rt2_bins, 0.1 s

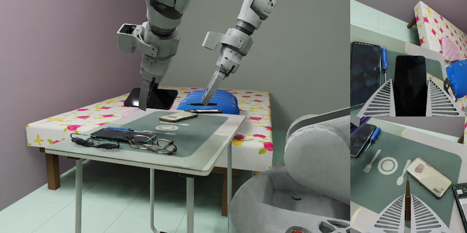R 451 -37 75, 42 16 -89, 37 -93 1, 9. L 558 163 110, 40 -58 -71, -5 -79 61, 73. Camera 187 941 235, 35 -92 -21, -93 -36 1

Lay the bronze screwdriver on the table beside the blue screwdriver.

0 130 130 129 128 128 128 255 123 133 132 117 129 127 149
